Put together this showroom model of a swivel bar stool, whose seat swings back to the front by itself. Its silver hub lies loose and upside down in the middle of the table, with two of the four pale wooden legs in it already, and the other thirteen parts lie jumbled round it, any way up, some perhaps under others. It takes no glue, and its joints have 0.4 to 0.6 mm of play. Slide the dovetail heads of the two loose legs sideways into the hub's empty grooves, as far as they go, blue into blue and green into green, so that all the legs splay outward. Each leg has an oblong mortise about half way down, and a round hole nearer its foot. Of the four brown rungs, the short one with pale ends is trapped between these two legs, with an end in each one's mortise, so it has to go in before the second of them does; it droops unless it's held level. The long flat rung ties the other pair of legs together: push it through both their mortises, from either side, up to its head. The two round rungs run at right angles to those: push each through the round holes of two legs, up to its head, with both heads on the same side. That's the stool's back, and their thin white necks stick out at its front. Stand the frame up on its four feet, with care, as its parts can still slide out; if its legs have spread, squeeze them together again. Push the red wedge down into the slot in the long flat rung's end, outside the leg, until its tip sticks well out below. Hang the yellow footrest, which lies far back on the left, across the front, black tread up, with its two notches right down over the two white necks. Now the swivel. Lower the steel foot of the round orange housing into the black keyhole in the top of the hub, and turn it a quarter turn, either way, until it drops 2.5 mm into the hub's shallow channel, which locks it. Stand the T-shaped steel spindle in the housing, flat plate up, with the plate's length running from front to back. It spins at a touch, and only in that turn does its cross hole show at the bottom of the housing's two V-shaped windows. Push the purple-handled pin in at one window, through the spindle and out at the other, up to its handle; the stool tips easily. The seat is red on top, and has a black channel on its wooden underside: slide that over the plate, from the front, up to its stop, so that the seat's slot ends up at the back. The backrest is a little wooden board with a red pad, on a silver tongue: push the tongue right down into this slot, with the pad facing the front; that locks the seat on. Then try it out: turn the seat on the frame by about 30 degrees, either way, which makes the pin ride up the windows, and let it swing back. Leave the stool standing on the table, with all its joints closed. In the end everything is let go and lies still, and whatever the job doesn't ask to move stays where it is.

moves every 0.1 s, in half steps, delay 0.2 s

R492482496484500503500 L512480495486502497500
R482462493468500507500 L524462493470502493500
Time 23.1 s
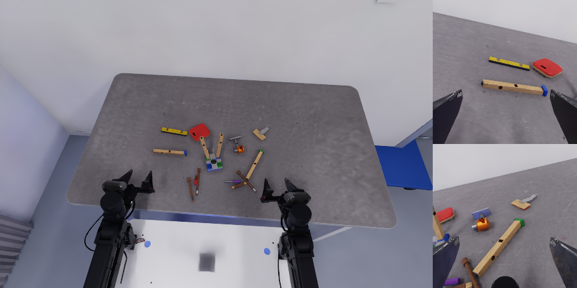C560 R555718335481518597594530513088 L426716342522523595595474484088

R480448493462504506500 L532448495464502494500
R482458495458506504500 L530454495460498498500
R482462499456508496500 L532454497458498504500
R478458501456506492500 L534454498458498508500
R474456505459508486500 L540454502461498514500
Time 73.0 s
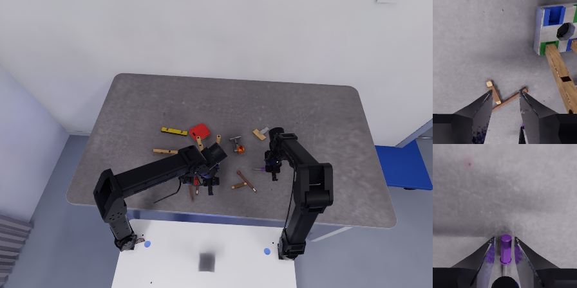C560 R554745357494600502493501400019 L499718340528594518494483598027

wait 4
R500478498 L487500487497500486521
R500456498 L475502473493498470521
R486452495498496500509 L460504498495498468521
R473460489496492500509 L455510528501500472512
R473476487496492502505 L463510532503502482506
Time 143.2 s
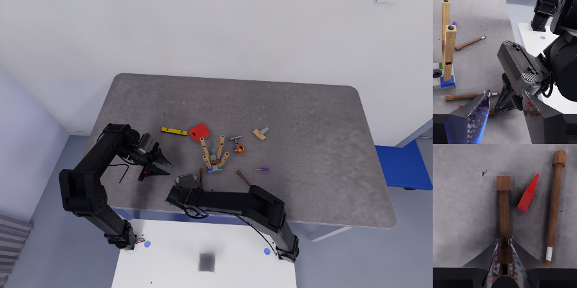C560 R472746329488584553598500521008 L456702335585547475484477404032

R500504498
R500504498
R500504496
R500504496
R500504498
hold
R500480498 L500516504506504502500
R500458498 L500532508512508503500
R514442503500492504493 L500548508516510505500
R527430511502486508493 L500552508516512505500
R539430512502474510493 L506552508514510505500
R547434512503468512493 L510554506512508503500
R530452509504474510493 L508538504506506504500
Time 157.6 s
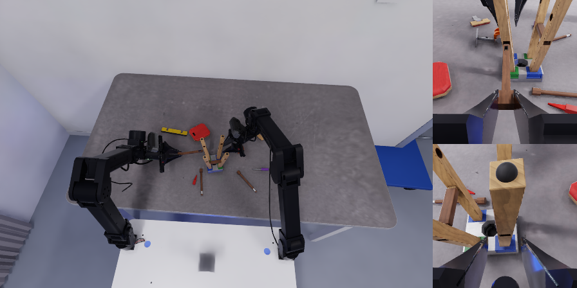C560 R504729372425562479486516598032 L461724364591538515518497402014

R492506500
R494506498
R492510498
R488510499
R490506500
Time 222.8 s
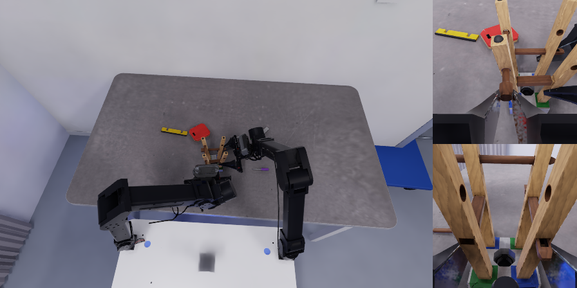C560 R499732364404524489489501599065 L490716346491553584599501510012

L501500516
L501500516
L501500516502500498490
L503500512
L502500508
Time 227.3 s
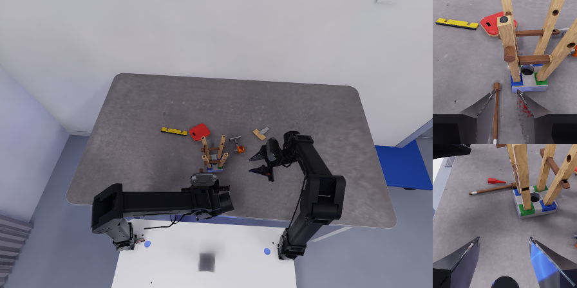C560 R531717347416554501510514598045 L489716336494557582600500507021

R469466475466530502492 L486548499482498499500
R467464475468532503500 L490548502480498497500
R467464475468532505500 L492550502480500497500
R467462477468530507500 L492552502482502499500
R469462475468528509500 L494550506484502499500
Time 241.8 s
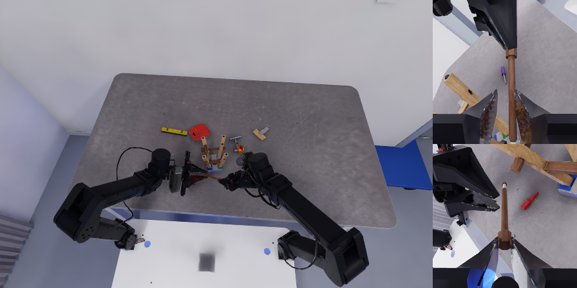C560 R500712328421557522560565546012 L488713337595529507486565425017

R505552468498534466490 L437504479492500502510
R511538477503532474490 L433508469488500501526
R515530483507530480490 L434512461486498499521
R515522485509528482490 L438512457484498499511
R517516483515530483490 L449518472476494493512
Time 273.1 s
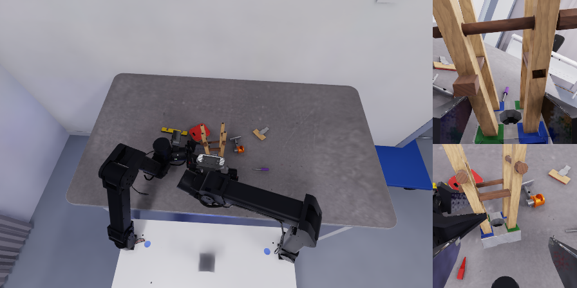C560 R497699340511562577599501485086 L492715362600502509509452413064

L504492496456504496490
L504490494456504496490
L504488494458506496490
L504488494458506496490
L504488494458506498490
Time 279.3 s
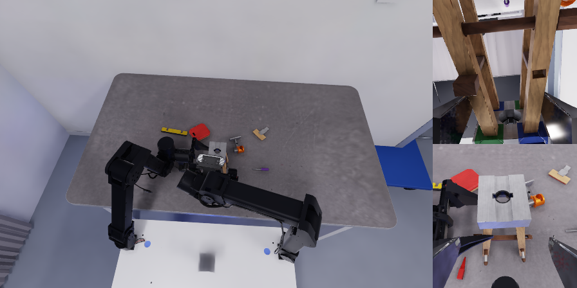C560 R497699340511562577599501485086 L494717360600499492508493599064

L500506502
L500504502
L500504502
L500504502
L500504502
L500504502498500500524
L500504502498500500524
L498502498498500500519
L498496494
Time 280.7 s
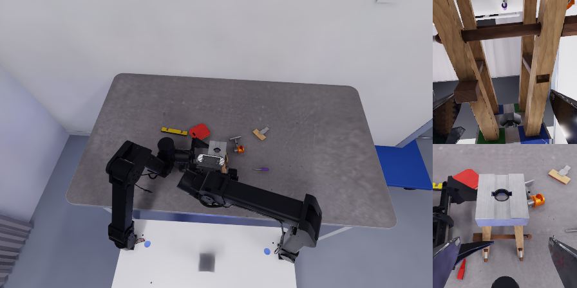C560 R497699340511562577599501485086 L494719360600499493506493600087

hold
hold
R506504502492504504490 L478498499
R514506505486508507490 L458498498
R518508505482510511493 L451490486496500502490
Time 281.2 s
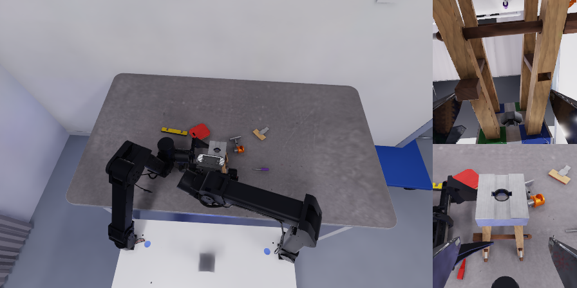C560 R498699340512563577599501484083 L493718360600499493507494600087

R516510501482510511500 L459484474494498502490
R516508499482512511488 L464480454488498505494
R516504499482512511488 L464482446484496505500
R516506499484510511493 L467482439484496505489
R512508497486508509500 L471482437486494505489
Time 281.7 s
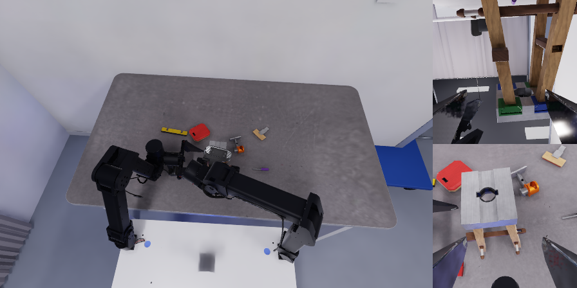C560 R502700341513573567596506474068 L483713353600500495505499600077

R510504498488508509500 L473482441486492507494
R510502498488508509500 L484470447494488504500
R510502496488508509500 L494460450500486502500
R510502496488508509500 L500454452504486502500
R506502496492504504500 L499474472500490502500
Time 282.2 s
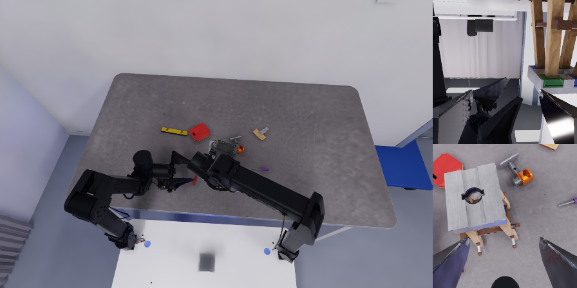C560 R504701341512580559594510467068 L477705338600502502498503600067

R508500496492506504488 L501472480504488500500
R510500496490506506488 L503454474510484498500
R510502496488508509493 L503436470516484493500
R506502496492506506500 L501466484506488498500
R508500494490506506500 L504476492512484501489
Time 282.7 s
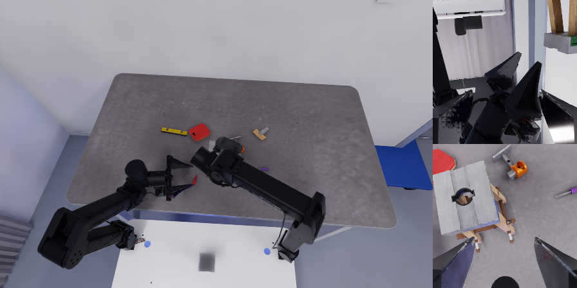C560 R506701341512584553592511461057 L478692329599498511489493599067

R512498493486510509500 L505468488522476503489
R516498493484512511500 L506476498530474509495
R516502491485514513500 L506498510531472515500
R514502491485514513488 L509516518531476523489
R512500491485514513488 L509520520531478527489
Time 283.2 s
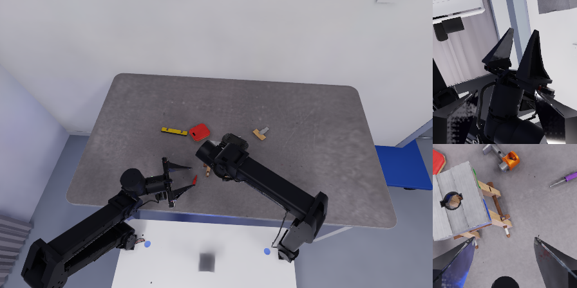C560 R508700340510589545588513454057 L479687326597498523477479595056

R512500489485512513493 L509526520531482531494
R511500487485512513500 L507528518532484533500
R511500487485512513488 L507532518530488535489
R512500489485514513488 L507536516528490537489
R510500490484514511493 L505538514528492537494
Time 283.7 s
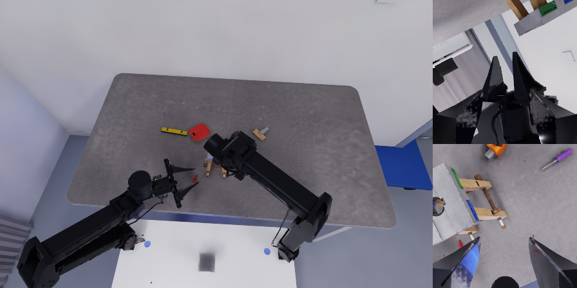C560 R511700339506594534581516443044 L481692329592512537472453584044

R509500488484514511500 L503538514528494537500
R509502488485514513500 L503536512528496539500
R509502488485514513500 L503536512528498539500
R507500488485514513489 L500536510528500539490
R507500486485514513489 L498538508526502541490
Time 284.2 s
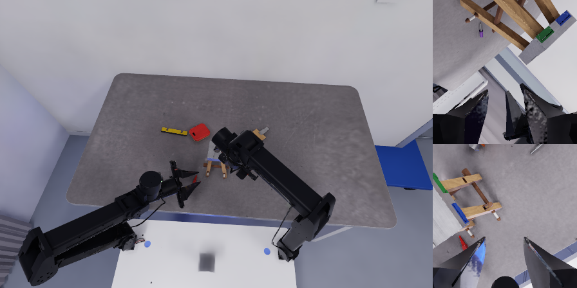C560 R514700337499598522571516432037 L483702331584531545488431571036

R507500488485514513493 L496536508526504541494
R505500488485514513500 L496536508524504541500
R505500488485514513500 L494534506524506539500
R505500488487514513500 L494534506524508539500
R505500488487514513500 L492532504524508541500
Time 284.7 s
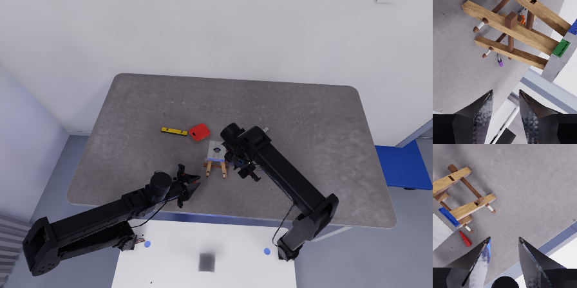C560 R515700336492599511561514422027 L483711332574547548513420558026

R505502486485514513500 L492530504524510541500
R503502486485514513500 L490530504524510541500
R503502486485514513500 L488530503524510541500
R503502486487514513500 L488526503524512541500
R503502488487514513500 L488526505522512541500
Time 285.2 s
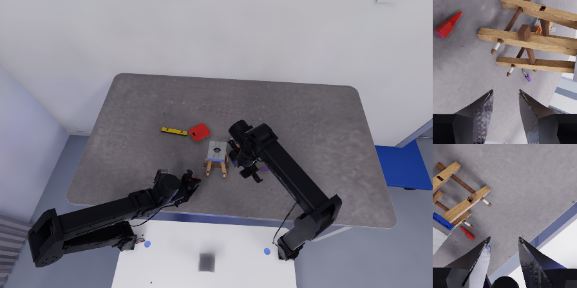C560 R516700334484599504552512415027 L483718331563559551539420545025

R501500488485514513500 L486524505522514541500
R502500490485516513500 L484524503522514541500
R501502488485516513500 L486522503520516541500
R503502488485514513500 L486520503520516541500
R501500488487514515500 L484518503520516541500
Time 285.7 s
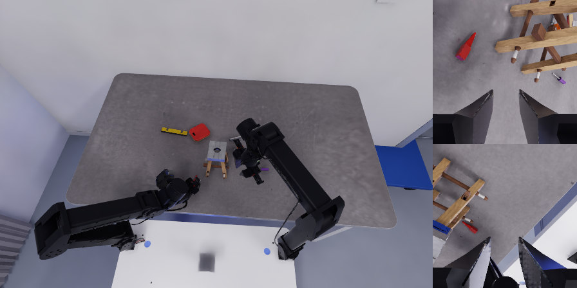C560 R517700333474596496539507408027 L480726330548569554569432526025

R502498490487514515500 L482518503520516541500
R500496490487514515500 L482516503520516539500
R500498492487516515500 L484514503520518539500
R500496492487516515500 L484512505520518541500
R500496492487514515500 L484510505518518541500
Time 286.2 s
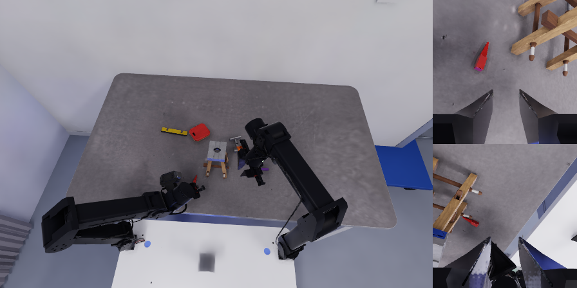C560 R518699332463593491527502404027 L478730330535574557588453507025

R500496492487514515500 L482510505518518541500
R498494492487514515500 L482510505518520541500
R498494494487514515500 L482510507518520541500
R498492494487514515500 L484510509518520541500
R500494494489512513500 L490510510513514529500
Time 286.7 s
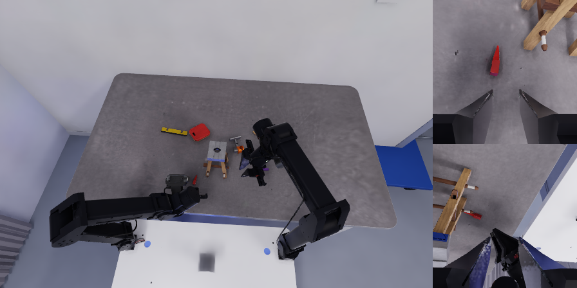C560 R518698332454588488517496402027 L475734329523576560597478491025

R498494492490508508500 L493508514509508520500
R498496492492506506500 L497506516507504512500
R498496494494506506500 L499506516508502510500
R500496494494506506500 L499506516508502510500
R498496494494506508500 L497506516506504508500
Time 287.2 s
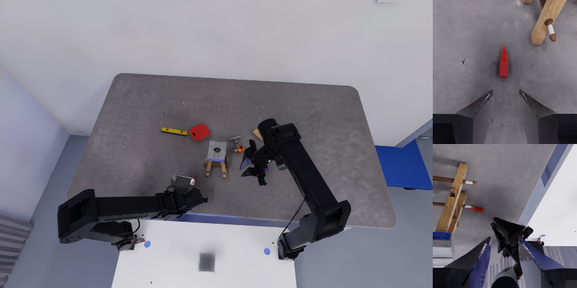C560 R518697332447584487510491401027 L474737331516576563598496481025

R498498494494504506500 L497502512504502506500
R498498494 L498502506
R498498494
R498498494
R498498494 L498498502
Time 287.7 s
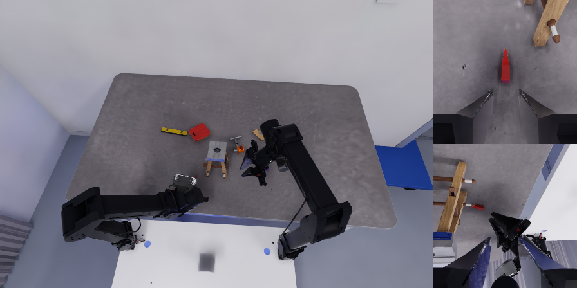C560 R518697332445583487508490401027 L474738333514575564598499479025

R498498496 L498498502
L498498502
hold
hold
hold
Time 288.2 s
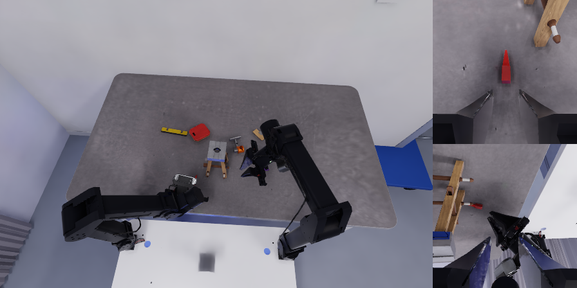C560 R518697332444582487507489401027 L473738333514575565598500479025

L502510510502500500500
L503518518
L503520520504502500500
L505518516
L504514510
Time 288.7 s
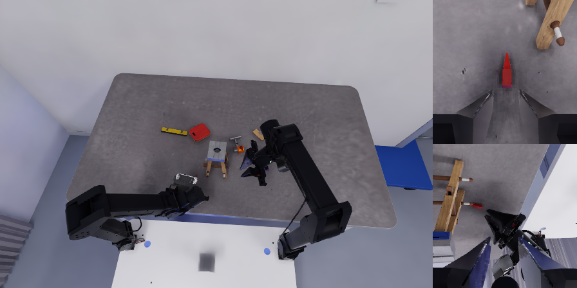C560 R518697332444582486507489401027 L474741336513574566598501479025

L504512510
L502514508
L504514508
L504514508
L502510506
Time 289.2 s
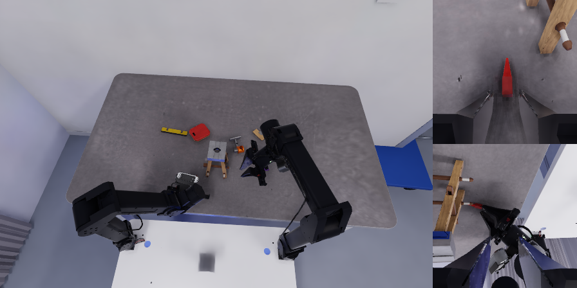C560 R518697332444582487507489401027 L474743338513573567598501479025

L502504502500500496474
L502504500500500496474
L500504498498500498489
L500504498498500500491
L500504496498500500491
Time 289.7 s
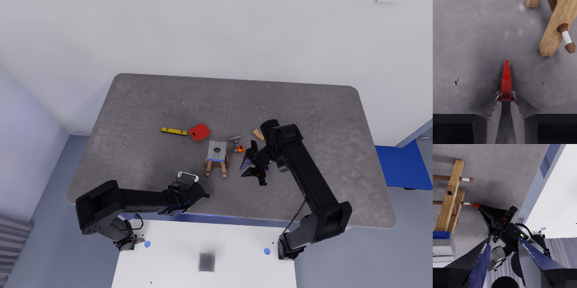C560 R518697332444582486507489401027 L475744339514573567598500479009

L500504498498500500491
L500504498
L500504498
L500504496
L500504496
L500502498
L500504498
L498502498
L500502498
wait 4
R498512506500494502500 L500476494500504504491
R495524512500488502500 L502448492502506506491
R493532516502484504500 L503446484511514514491
R493534516504482506500 L507454482519522521491
R493534514504482506500 L503468478521526527491
R493536514504482506500 L503468482523526525491
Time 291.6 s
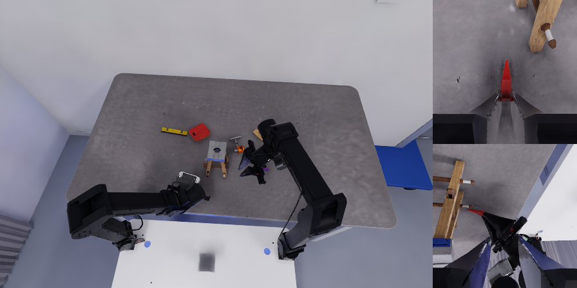C560 R517701334444581482514488402027 L475739335515575565595506471009

R493536514504482508500 L503470484523524525491
R493538512504484508500 L503472484523524525491
R490536508504484506500 L507472486525526523491
R488534505502486506500 L512472489525526521491
R486530499502490504500 L520472495525526519491
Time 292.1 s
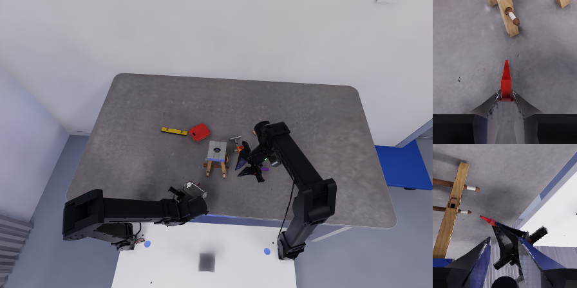C560 R515709336443579476527491404027 L476737327515571569582530451009

R484526495502494502500 L526472499527528517491
R488514497 L532472503527528515491
R496506500 L536472506527528515491
L542472508529528515492
L546472510529528513492
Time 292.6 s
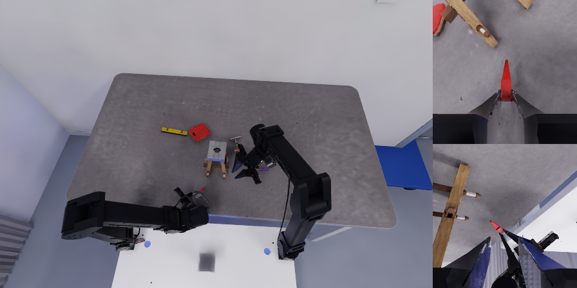C560 R513715336443578474532492406027 L480735324521565573559551438009

L549470512531528511492
L551468516531528511492
L553468518533526511491
L553468520533524511491
L553462524534524508491
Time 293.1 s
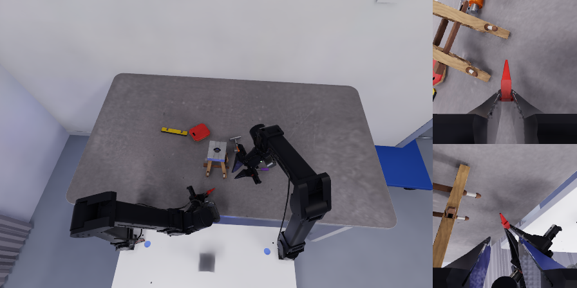C560 R513715336443578474532492406027 L490734325533555577531571436009

L551458526534522508491
L549458526536520508492
L547458524536520508492
L543456524538518508492
L539454524536516506492
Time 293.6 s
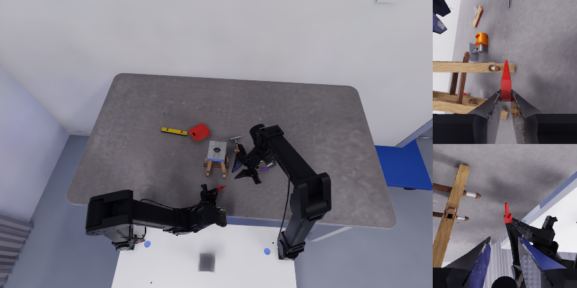C560 R513715336443578474532492406027 L499731328542544580510585448009

L527462517526508501492
L521462515524506501492
L519464515526504503492
L519464517524504501492
L513468513518502499492
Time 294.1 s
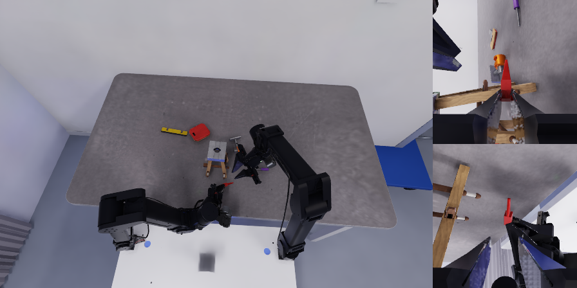C560 R513715336443578474532492406027 L505728332548532581495594466009

L511468514518500497492
L511470514520500499492
L511466514522500499492
L509466514522500501492
L505470512516498497492
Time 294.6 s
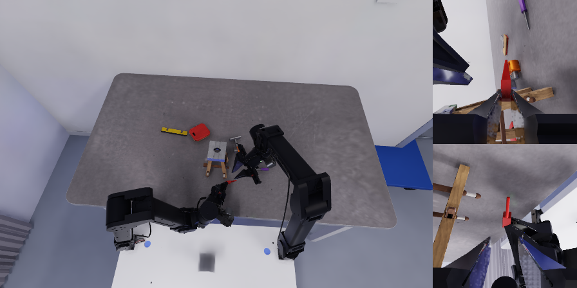C560 R513715336443578474532492406027 L508725334551524583487597479009

L502476510510496494492
L500478506506496492492
L498480506504496492492
L498480506502496492492
L498480506502496492492
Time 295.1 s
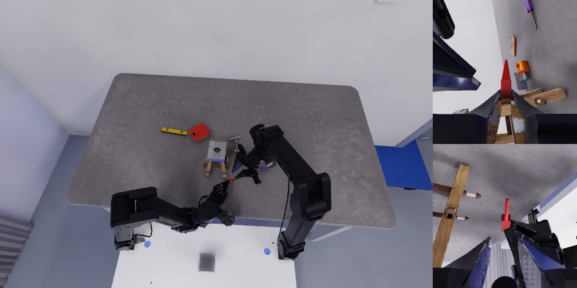C560 R513715336443578474532492406027 L509724335552520583484598487009

L498484504502496492492
L498488504502496494491
L500492502
hold
hold
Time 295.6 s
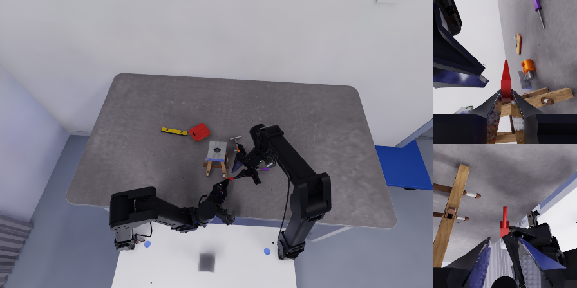C560 R513715336443578474532492406027 L509722335551517584488598487009

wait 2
R494508498
R488516497500502502500
R486516495
R488512497
R494504500
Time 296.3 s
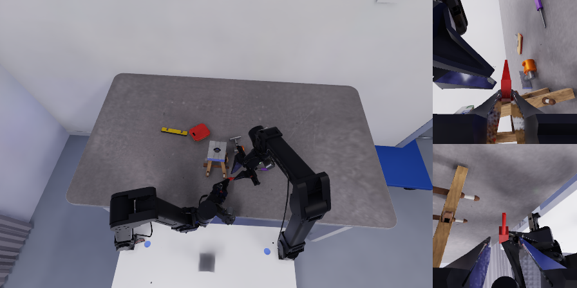C560 R512717335442577474532492406027 L509721335551517584488598487009

R494504500
R492506498
R490508496
R490506496
R494502498500502502473
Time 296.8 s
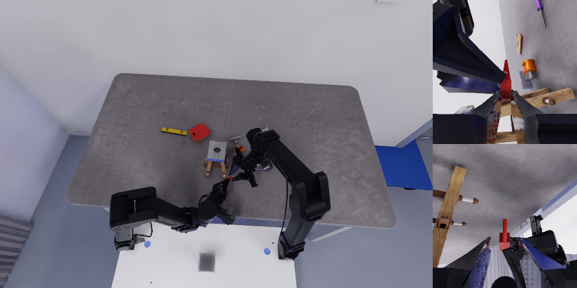C560 R510720335442577474532492406027 L509721335551517584488598487009

R498500500500500502473
R500498500500500500487
R500498500500500500491
R500496500500502500491
R500496500500502500491
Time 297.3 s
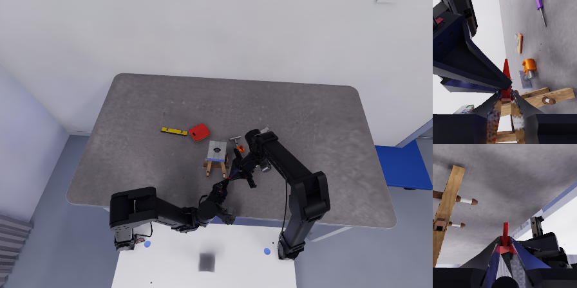C560 R509720334442577474532493405009 L509721335551517585489599487009

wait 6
L498502500500500502514
L498502500500500502512
L500502500500500502508
hold
hold
hold
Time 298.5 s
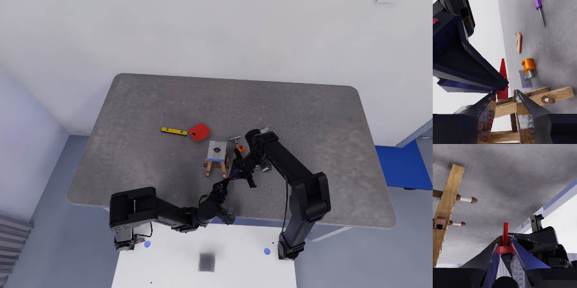C560 R509720334441577475531492405009 L509721335551517585487598487020

hold
hold
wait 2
R510498506 L498500496
R518496507502498498491 L496498492
R533508511506496494492 L494498490
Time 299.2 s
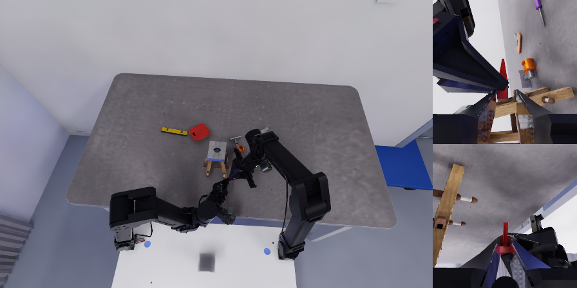C560 R509720335441577475532493405009 L509721335551517584487598487020

R542524510508494492491 L492500492
R554542510508492490491 L490502494
R558552507509490488491 L490500494
R556550507509490488491 L490500496
R554552506509488488491 L488500495
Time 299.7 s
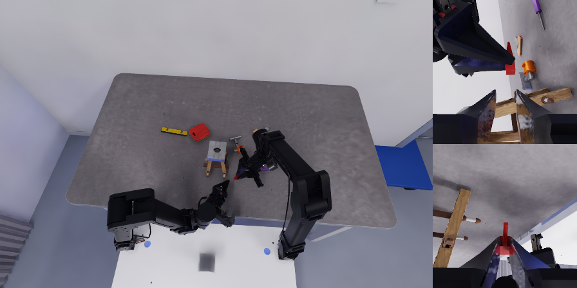C560 R519726337446581477535496406009 L509721333552517584487598488020

R552552502510488490491 L488502495
R548546500508490490491 L490502494
R536534500506492492491 L490502496
R524530499504494494491 L488500495
R518530497502494496492 L488500493
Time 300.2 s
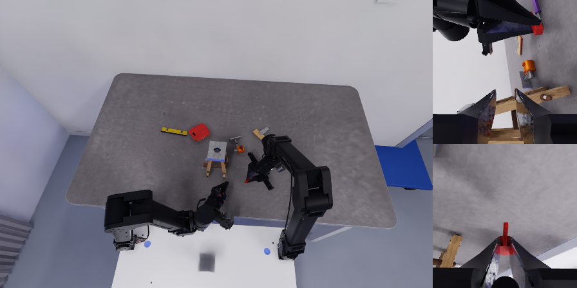C560 R529735337452585478541499409009 L508720331552517584487598488020

R516528497 L488502493
R514524499 L488502497
R510516500 L490502498
R506514498 L488500495
R506516498 L488500491
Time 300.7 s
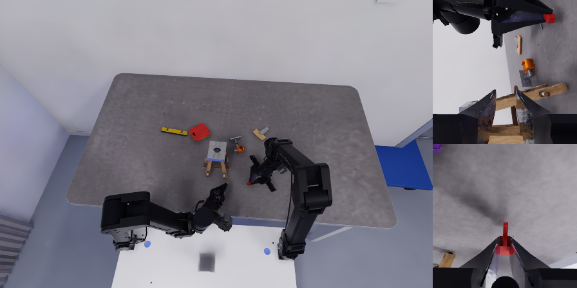C560 R532741337454586478543500410009 L507720329552517584487598488020

R504518498 L486500491
R504516500 L486502491
R504512498 L488502495
R504508498 L490502498
R504504498 L492502502
